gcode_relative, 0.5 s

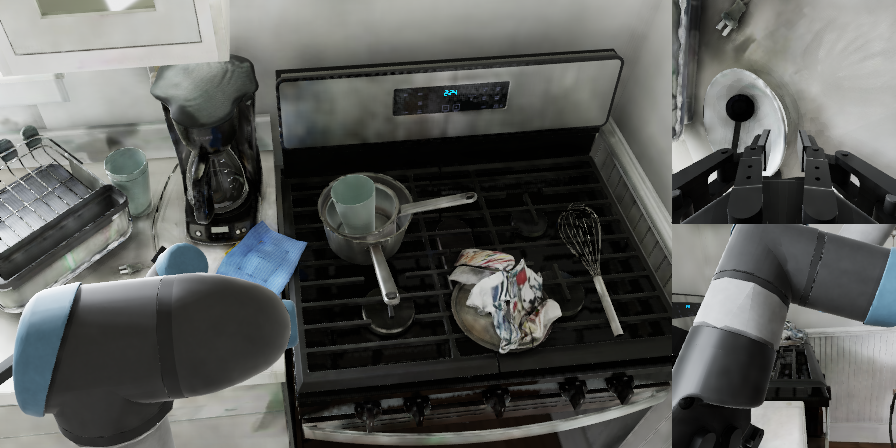R 394 394 56, 9 52 -85, -15 -84 -53, 25. Camera -186 -107 1103, 64 13 -76, 20 -98 0

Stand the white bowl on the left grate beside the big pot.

G91 G1 X1.5 Y8.0 Z-13.0 A0.0 B0.0 C0.0 S0.5
